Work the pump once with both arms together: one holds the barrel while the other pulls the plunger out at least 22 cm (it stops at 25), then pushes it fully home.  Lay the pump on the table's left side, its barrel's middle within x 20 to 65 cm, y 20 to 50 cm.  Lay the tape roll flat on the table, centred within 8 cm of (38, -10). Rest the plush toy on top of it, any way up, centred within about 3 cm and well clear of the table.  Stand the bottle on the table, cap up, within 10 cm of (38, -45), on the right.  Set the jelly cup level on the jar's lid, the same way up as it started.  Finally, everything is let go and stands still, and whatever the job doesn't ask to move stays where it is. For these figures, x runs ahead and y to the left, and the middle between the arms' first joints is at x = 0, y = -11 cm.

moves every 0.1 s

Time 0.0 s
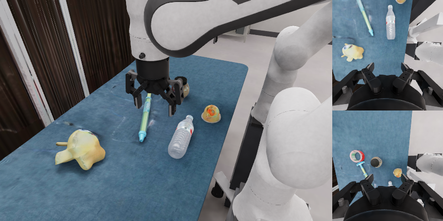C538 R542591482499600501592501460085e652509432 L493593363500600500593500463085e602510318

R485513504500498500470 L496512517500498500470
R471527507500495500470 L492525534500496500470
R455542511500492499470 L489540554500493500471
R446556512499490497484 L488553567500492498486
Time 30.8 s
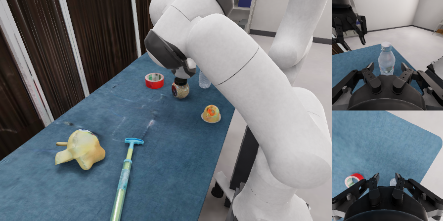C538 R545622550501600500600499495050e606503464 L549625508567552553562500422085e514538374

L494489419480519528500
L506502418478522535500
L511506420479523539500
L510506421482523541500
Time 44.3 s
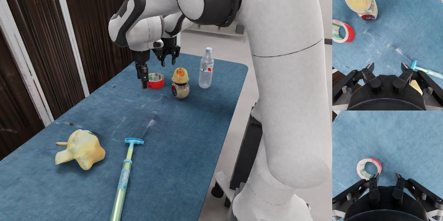C538 R505641531502600502593498536050e582513471 L475628456497600498530499405085e530517362

R463534489498488501500 L444504445503505497500
R480520497498493501500 L444505446503505497500
R491506502498496501500 L443505446503504498500
R496495503498497502500 L443506447503504498500
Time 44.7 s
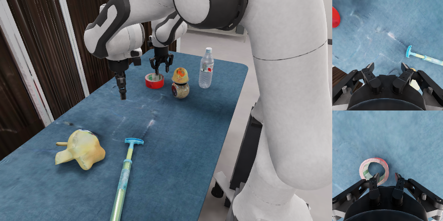C538 R496652528502600502590497544050e574520474 L454629435498600497525498403085e526516355

R498491502498497502500 L443506448503505498500
R499492501498498502500 L441506450503505498500
R501494499 L439506452504505497500
R502495498 L435507455504505497500
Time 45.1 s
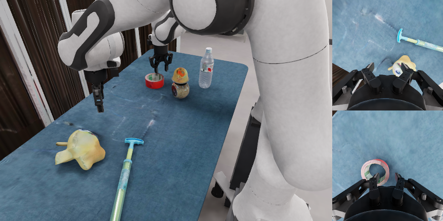C538 R495650530501600501589499546050e574519474 L437628416497600497521498402085e523517349

R502496496 L433510456504505497500
R502497495 L432513456504505496500
R502498495 L431515456504505496500
R502500496 L430515456503505496500
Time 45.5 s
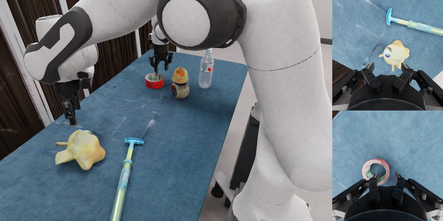C538 R495649529500600500589500546050e574519474 L418629399496600497516498401085e516521345

R502501497 L437525463503504496500
R503501499 L445534470503503496500
R503501499 L462532486503503496500
R502501500 L476526498503502497500
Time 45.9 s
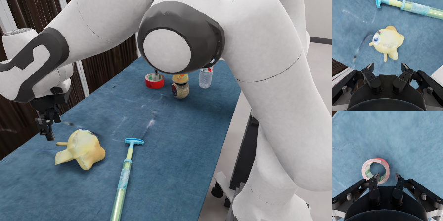C538 R495650529501600500589500546050e575519474 L405634387498600498514499401085e508528342

L486517505502502497500
L491509507502502498500
L493505507
L493505506
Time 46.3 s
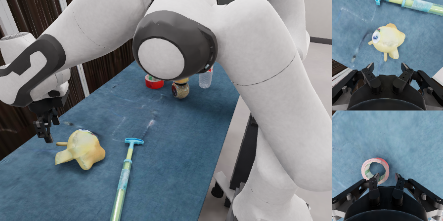C538 R496649529501600500589500546050e575519474 L404636388499600499513499401085e506531342

L494506506
L494507505
L496506503
L498503502
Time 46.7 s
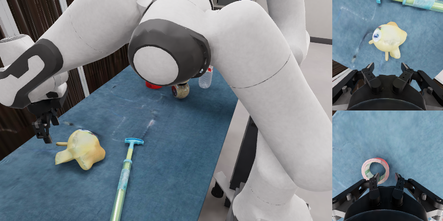C538 R496649529501600500589500546050e575519474 L402638389500600500512500401085e504533342

hold
L502497501
L502496500
L503497500
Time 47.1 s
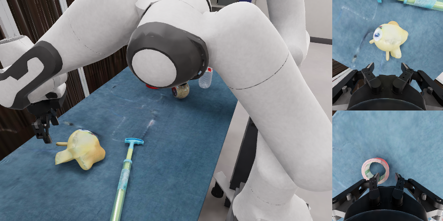C538 R496649529501600500589500546050e575519474 L401638389500600501512501401085e503534343

L503497499
L503498498
L503498498
L503498498
L503498498
R500513501 L503498498
R500525502 L503498498
R500532503 L503499498
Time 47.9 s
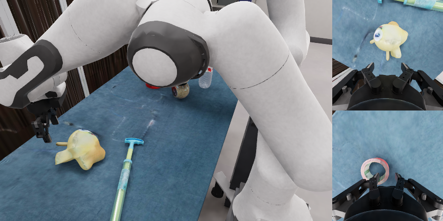C538 R496651529500600500589500546050e574519475 L402637390500600501512501401085e504533343

R498535503 L503501498
R497533504 L502501498
R496529503 L501501498
R495520503
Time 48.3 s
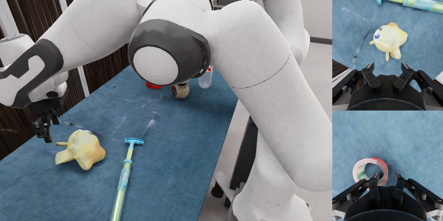C538 R497659529501600500589499546050e571522477 L402637389500600500512500401085e504533342

R494513504
R493507504
R493505504
R493504504
R493504504
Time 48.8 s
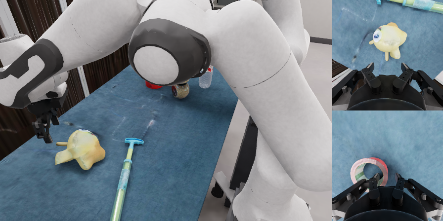C538 R497661529500600500589500546050e570523477 L402637389500600500512500401085e504533342

R493505504
R494505504
R496504502
R498503501
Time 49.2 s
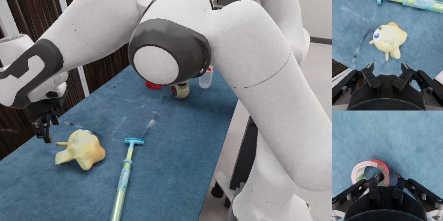C538 R495662530500600500589500545050e569525478 L402637389500600500512500401085e504533342

hold
R501499499
R502497499
R502497499
R502497499
R502497499
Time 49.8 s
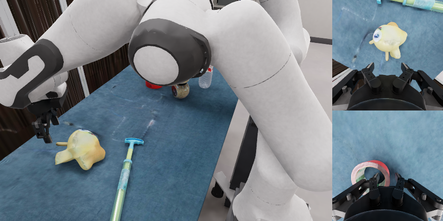C538 R495663530500600500589500546050e569525478 L402637389500600500512500401085e504533342

R502497499
R502497499
R502497499
R502497499500500500460 L500501501500500500460
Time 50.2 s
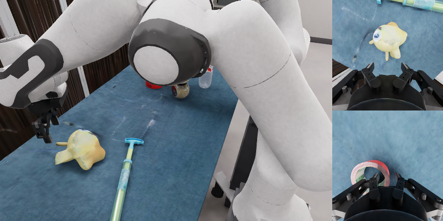C538 R495663530500600500589500546050e569525478 L402637389500600500512500401085e504533342

R502498499500500500460 L500501501500500500460
R502498499500500500460 L500501501500500500460
R502499499500500500464 L500500501500500500460
R502500499500500500478 L499513501500499500473
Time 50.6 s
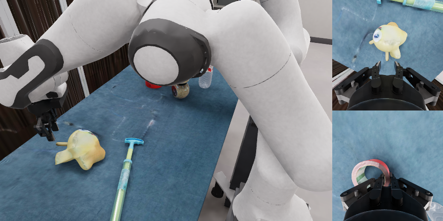C538 R495662530500600500589500546014e569525478 L402637389500600500512500401036e504533342

R502501499500500500487 L498526501500499500484
R501478499500497500487 L498531501
R501454499501494500487 L497531501
R502428493501490500490 L496528502
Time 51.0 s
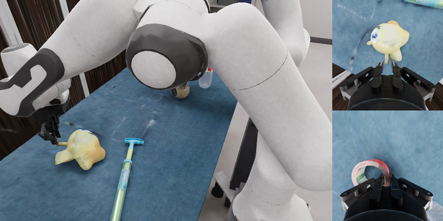C538 R495657530501600499587500549014e572522477 L403644389500600501512501401027e503535342

R503410487501487500490 L495523502
R508411468501484500490 L495521502
R513420451502481500490 L495520502
R519445433503480500490 L495515501
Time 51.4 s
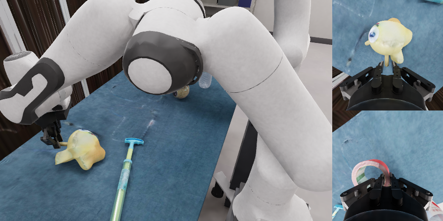C538 R494631520499600497579502561014e583512468 L403649389501600502513502401027e501537342

R522467420503479499490 L495511501
R524487413504480499490 L495508501
R525497411504480499490 L495506501
R523501413504480499490 L495506501
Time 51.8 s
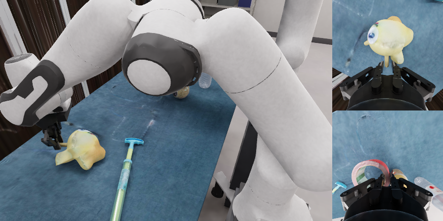C538 R499626497501600496567502574014e594505458 L403650389501600502513502401027e501537343

R521500416504481501490 L495505501
R518499417504481502490 L495504501
R517498417504481503490 L495503501
R516504417503482503490 L495501500
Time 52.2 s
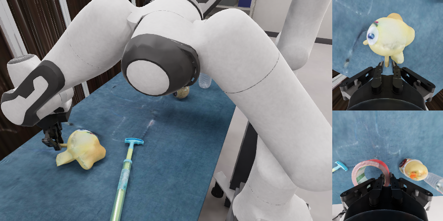C538 R505627467503600499548500588014e602502449 L403651389500600501513501401027e500538343

R515511416502483503490 L496500500
R512531425501486503490 L498499499
R509549434501488503490
R505568454501493503490
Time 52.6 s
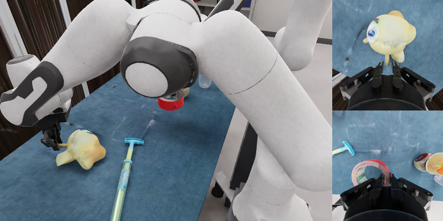C538 R510634444502600500532499595014e603502445 L402652389499600501513501401027e500539344

R500582470500496502490 L501498500
R495577485 L502499500
R492567493 L502499500
R489549496 L502499500
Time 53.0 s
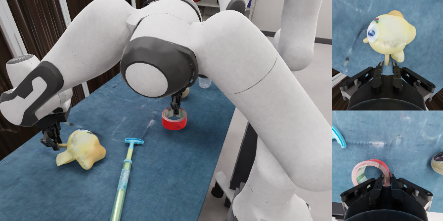C538 R513654439502600500529500596014e589506448 L402652389499600501513501401027e500539344

R487534498
R485519497
R484509496502501502490
R485504495502501502490
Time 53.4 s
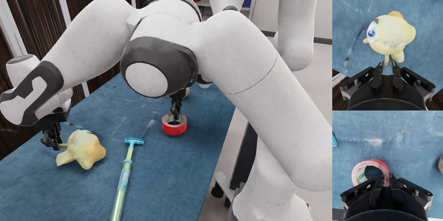C538 R513660440502600499529500596014e583509450 L402652389500600500513500401027e500539344

R486503495502501502490
R488504495
R489504496
R490505497
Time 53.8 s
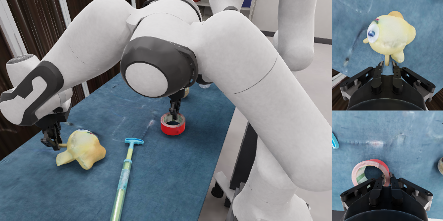C538 R511660439501600501530499595014e582509449 L402651389500600500513500401027e500539344

R492505497
R495504499
R498503500
hold
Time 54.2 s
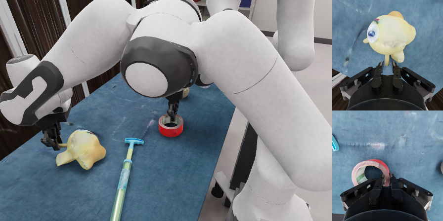C538 R509661439501600501530499595014e580510450 L402651389500600500513500401027e500539344

hold
R501497500
R501497500
R501497500
R501497500
R501497500
R501497500
R501497500
R501497500500500501527
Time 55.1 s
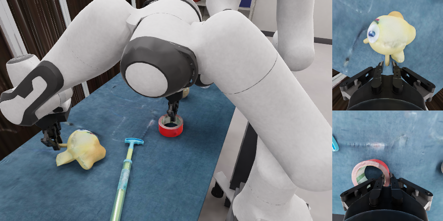C538 R509661439501600501530499595014e580510450 L402651389500600500513500401027e500539344

R501497500500500501527
R502487500500500500527
R503476500500500500518
R510462511500500499507
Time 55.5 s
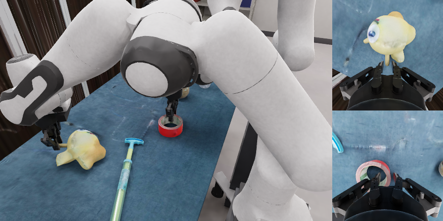C538 R508659438499600501530499595041e581509449 L402651389500600500513500401027e500539344

R517450523
R527449544
R536452559
R542458568
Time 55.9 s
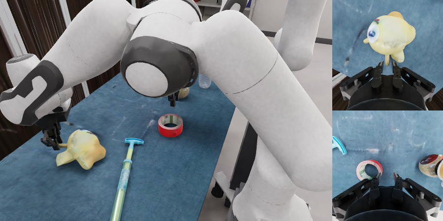C538 R511643450499600502531498595040e598503447 L402651389500600500513500401027e500539344

R545462570
R543466564
R540469558497499499500
R529480535497499499500
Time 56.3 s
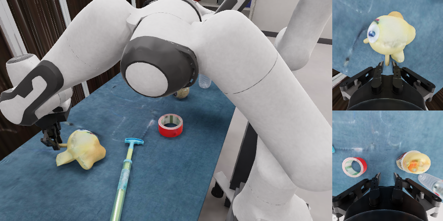C538 R521632470500600504531497595040e613501445 L402651389500600500513500401027e500539344

R520490516496499500500
R512499501496499499500
R509504495496498499500
R507506494496498498500
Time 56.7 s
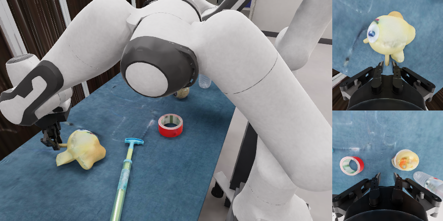C538 R524629474499600504532497595040e618501444 L402651389500600500513500401027e500539344

R506505495496498499500
R505504496497499499500
R503503498
R502501499
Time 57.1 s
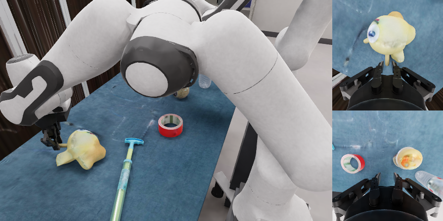C538 R525631472500600501530499595040e618501444 L402651389500600500513500401027e500539344

hold
hold
hold
hold
L500500500500500500473
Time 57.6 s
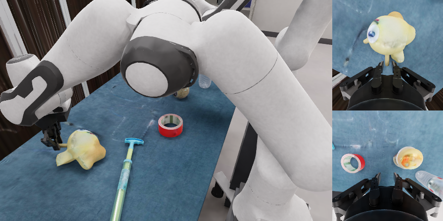C538 R526631472500600500530500595040e618501444 L402651389500600500513500401026e500539344

L500500500500500500473
L500500500500500500474
L500500500500500500489
hold
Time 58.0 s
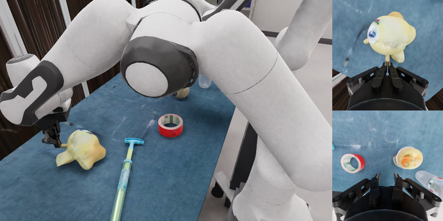C538 R526631472500600500530500595040e618501444 L402651389500600500513500401003e500538344

hold
L507481503500501500500
L514463507500502500497
L537461520500505500497
L558464530500507500497
L576474538500508500497
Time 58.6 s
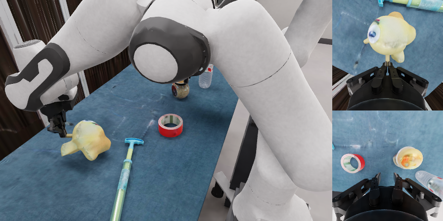C538 R526631472500600500530500595040e618501444 L410642396500600500508500400003e506531344

L585483540500508500497
L585487540500508501497
L583487539501508501497
L581486539501508501497
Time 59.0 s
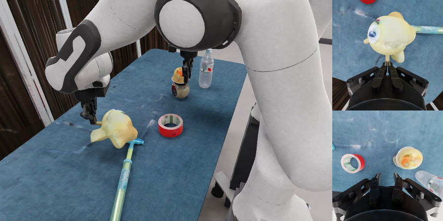C538 R526631472500600500530500595040e618501444 L435639408501600499498499400003e518519346

L579484540502508501497
L578483540502508501497
L577483541502507501497
L576483542502507501497
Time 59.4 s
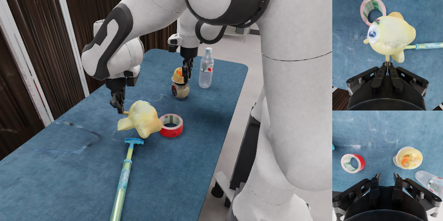C538 R525631472500600500530499595040e618501444 L460635420501600498488498401003e530512349

L575483543503507501497
L572486543503507501497
L570488542503507501497
L548501530503505501497
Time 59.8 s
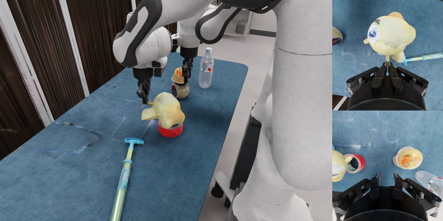C538 R525631472500600500530499595040e618501444 L480633430500600498480498402003e540508351

L528512520503502501497
L509517511504500501497
L497519506503499500497
L493514507503499500497
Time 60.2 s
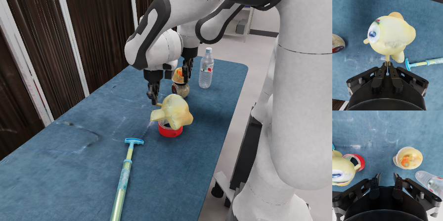C538 R525631472500600500530499595040e618501444 L489636433499600498478498403003e542508352

L492510510
L493506513503500500497
L493504513
L494503513
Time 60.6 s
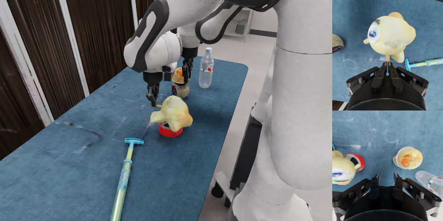C538 R526631472500600500530499595040e618501444 L488638432500600498478498402003e541508352

L494503513
L494503512
L495503510
L496501507
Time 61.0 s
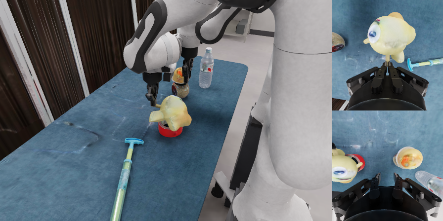C538 R526631472500600500530499595040e618501444 L488639435499600500478500403003e540509353

L497500505
L498499502
hold
L501498498
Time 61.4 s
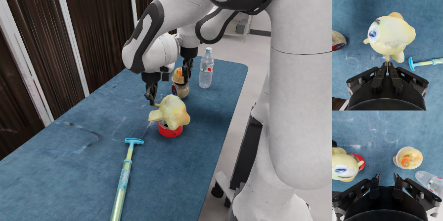C538 R526631472500600500530500595040e618501444 L487639436500600501478501402003e538509354

L501498498
L501498497
L501498497
L501498497
L501498497
L501498497
L501498498
L501498498
L501498498
L501498499
L501498499500500501527
L501498499500500501527
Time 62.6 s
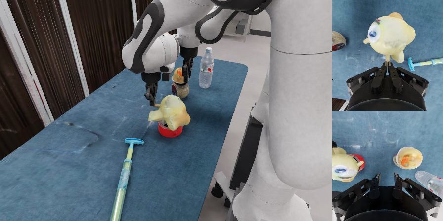C538 R525631472500600500530500595040e618501444 L487639436500600501478501402003e538509354

L501499499500500500527
L501500498500500500515
L502478499
L502456499
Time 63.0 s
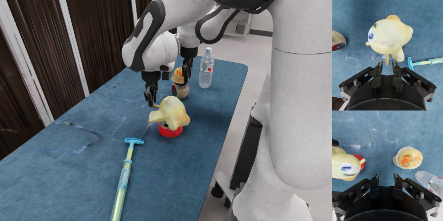C538 R525631472500600500530500595040e618501444 L487637435499600500478500402030e541508353

L502435499
L500422500
L499440500
L499465500
